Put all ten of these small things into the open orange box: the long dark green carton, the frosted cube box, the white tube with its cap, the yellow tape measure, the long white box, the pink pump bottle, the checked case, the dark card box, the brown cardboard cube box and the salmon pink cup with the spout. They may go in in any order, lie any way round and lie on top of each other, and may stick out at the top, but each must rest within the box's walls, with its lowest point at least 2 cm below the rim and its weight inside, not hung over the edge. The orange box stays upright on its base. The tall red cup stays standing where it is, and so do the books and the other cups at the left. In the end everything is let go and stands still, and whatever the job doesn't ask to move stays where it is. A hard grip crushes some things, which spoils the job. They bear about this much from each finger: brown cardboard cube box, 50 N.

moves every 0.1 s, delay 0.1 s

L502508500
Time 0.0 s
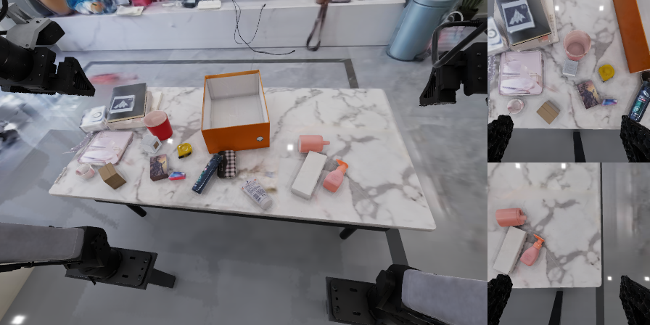C554 R583564325507589545599500485094 L405562349505587548599502487094

L504516501499498500500
L506526501499496500500
L508526502501495500500
L507526503503493501500
L506526505504491501500
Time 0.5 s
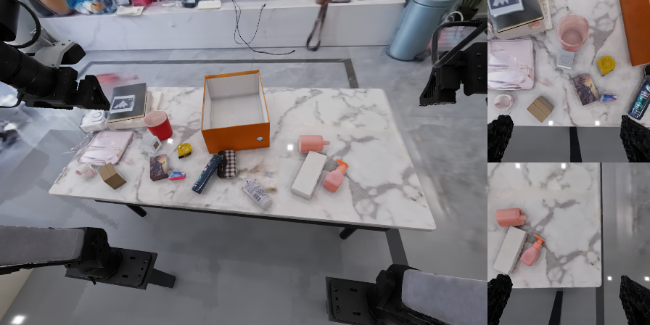C554 R583564325507589545599500485094 L408573348506591542599500488094

L506528506504489501500
L506529507504488501500
L505528508504487500500
L505528508504487500500
L505528509503486500500
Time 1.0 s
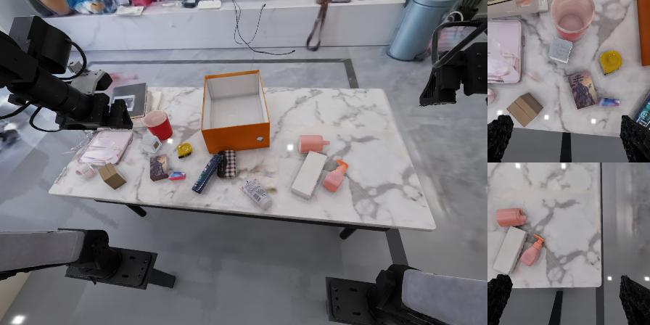C554 R583564325507589545599500485094 L412589348501592538600500497094

L506529509503486500500
L506531509502486500500
L505535509501486500500
L506537509500487501491
L506538509500487501491
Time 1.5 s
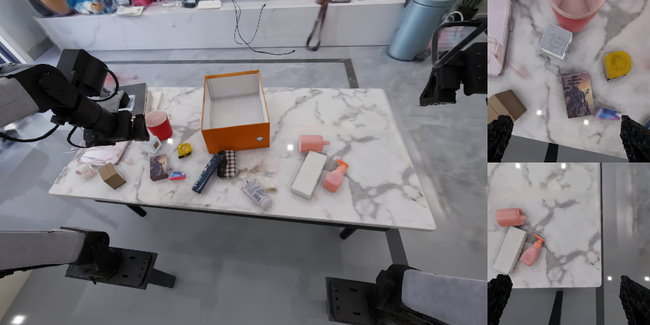C554 R583564325507589545599500485094 L416604348497593536600499510092

L506536509501488501494
L504532508502489500500
L502524508502491500500
L502519508503493501500
L502516507502494501500
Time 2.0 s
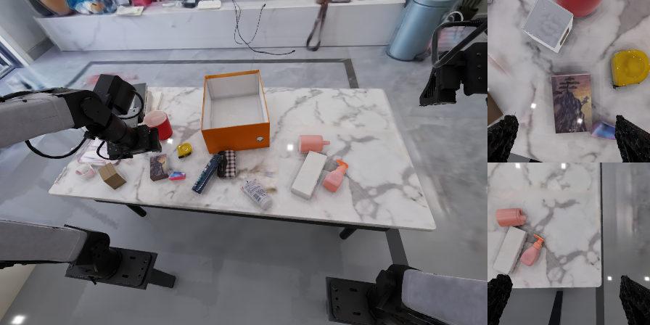C554 R583564325507589545599500485094 L419617349495594533598498520085

L501516505501495502500
L500514503501496502500
L498510502501497502500
L498509501501497502500
L498509502500497502500
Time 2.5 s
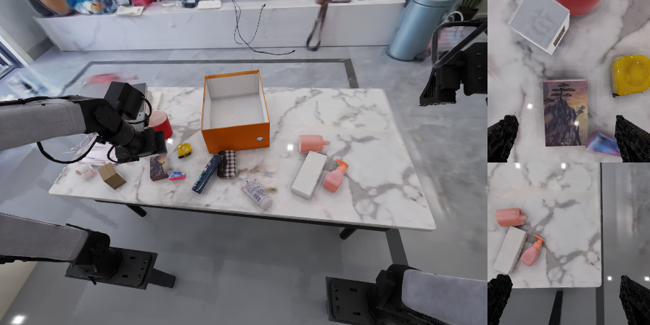C554 R583564325507589545599500485094 L421622351495594534597497523085

L498511501500497502500
L498512500499497503500
L498511499499498503500
L498508499500498503500
L497506499500498503500
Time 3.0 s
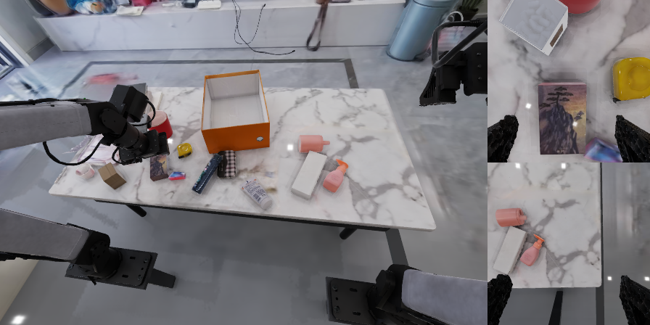C554 R583564325507589545599500485094 L421625352494594533597497525085

L496504499500498503500
L496503499500498503500
L496503498
L496503498
L496503498
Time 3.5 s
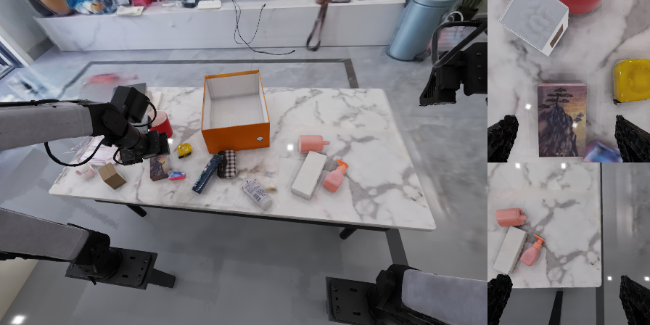C554 R583564325507589545599500485094 L421625352493594534597498526085

L497503499
L498502499
hold
hold
hold
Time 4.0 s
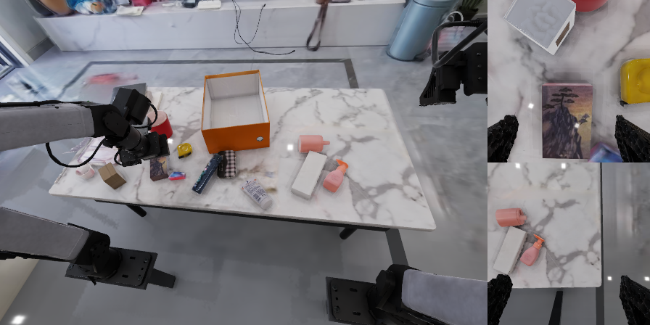C554 R583564325507589545599500485094 L420626351491594533596500527085

hold
L501506500
L501513500
L501513500
L501512502
L501509505
L501509505
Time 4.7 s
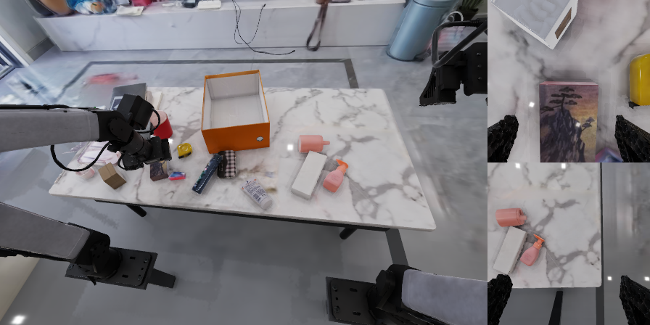C554 R583564325507589545599500485094 L420631351491594532596500527085

L500507504
L500506504
L500506504
L499507503
L499507502
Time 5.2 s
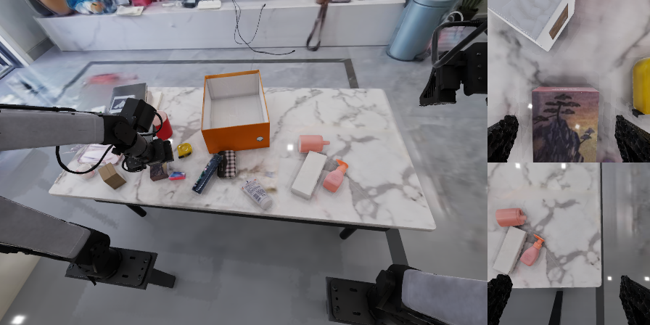C554 R583564325507589545599500485094 L421634351491594533596500527085

L499506503
L499504503
L499502502
L499501502
hold
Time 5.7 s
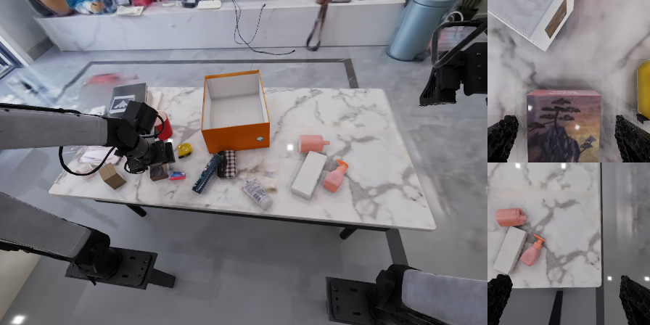C554 R583564325507589545599500485094 L421636352491594533596500527085

hold
hold
hold
L500500500499501500460
L500500500499501500460
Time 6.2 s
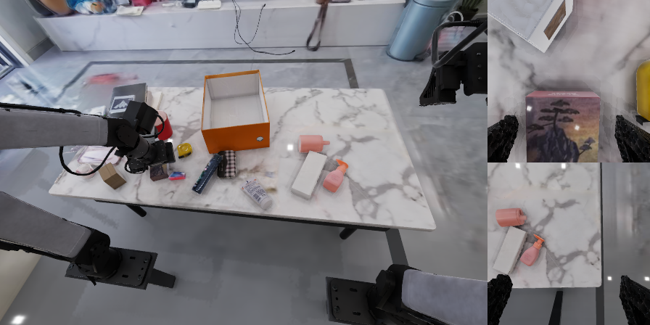C554 R583564325507589545599500485094 L421636352491594533596499527075

L500500500500501500460
L500500500500501500460
L500500500500501499460
L500500500500501499460
L501491499
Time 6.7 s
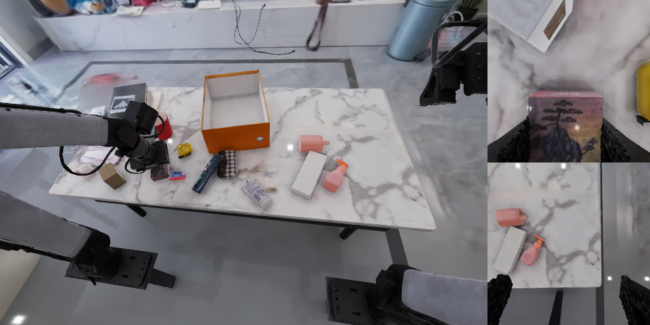C554 R583564325507589545599500485094 L421636352491594533596500526053

L503482498
L505470497
L508457498
L512447503503500498490
L516444504504500498490
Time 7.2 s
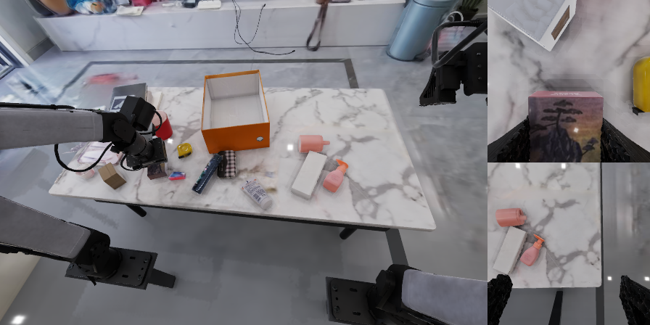C554 R583564325507589545599500485094 L421630352491594532597500526053

L519448503505499498490
L519450503506498497490
L519452506508496497490
L519451510510496496490
L522452514511496496490
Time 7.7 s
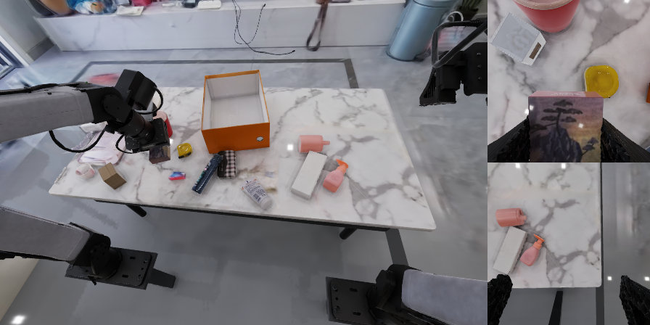C554 R583564325507589545599500485094 L429615356495592538597496522053

L523452516511495495490
L525454518510495495490
L526459519508495496490
L527467520505496497490
L528473519502496498490
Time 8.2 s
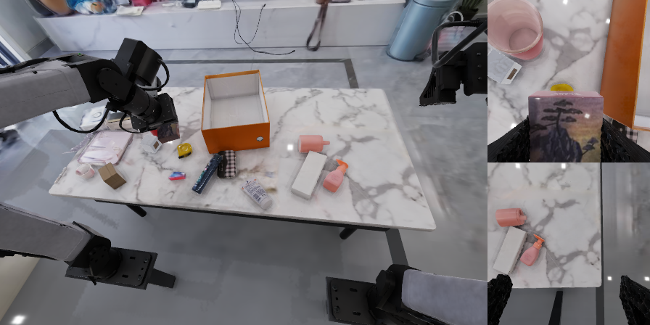C554 R583564325507589545599500485094 L440601363500587549597488521053

L529475520501496501490
L530476520500497503490
L531480519499498505490
L529484518498499508490
L528491517498500510490
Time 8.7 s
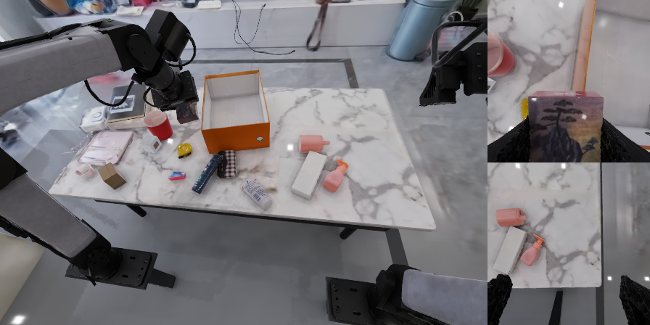C554 R583564325507589545599500485094 L454594374500587549598490520053

L528496516498500512490
L525505514498500513490
L524510513499500513490
L518518510497500515490
L514523508497501516490
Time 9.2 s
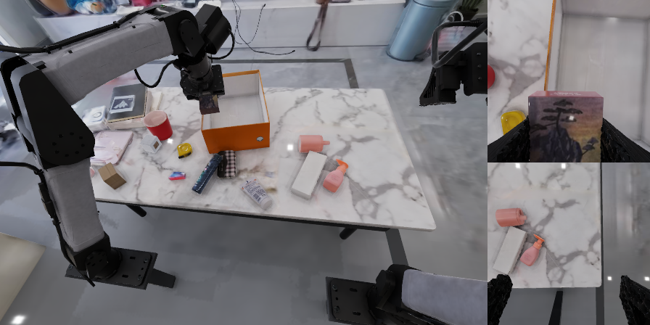C554 R583564325507589545599500485094 L468597383491588546599502515053

L508528505495501517490
L503532501493502517490
L498533498491501516490
L495534496490502515490
L494533494491501513490
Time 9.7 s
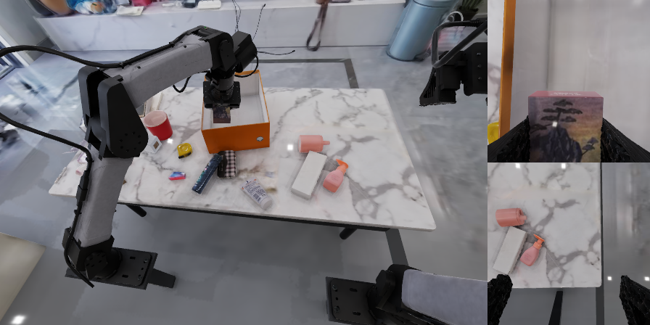C554 R583564325507589545599500485094 L473613387478590539598519511053

L494529493493501511490
L494520494496501508490
L495515496498501506490
L496514496499501505490
L497515498500500504490
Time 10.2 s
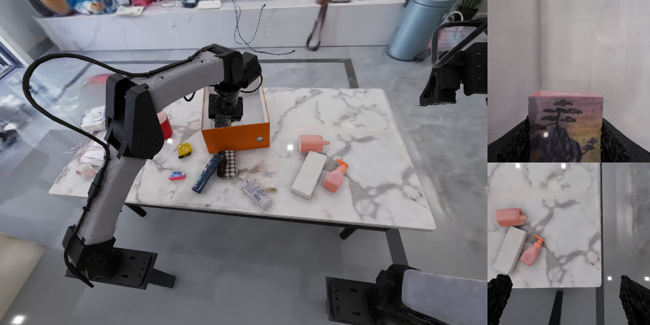C554 R583564325507589545599500485094 L472624386472591531596527508053

L498514499501500504490
L499509500502500503490
L499508500502500503490
L499508500502500503490
L499508500502500503490
